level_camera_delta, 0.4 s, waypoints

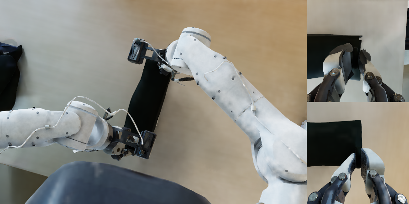R 28 877 343, -27 92 26, 29 -18 94, 8. L -60 876 66, 49 86 -15, -31 1 -95, 9. Camera 1025, 0 97 23, 100 0 0

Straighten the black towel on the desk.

R488535502500500500492 L488538501499500501491
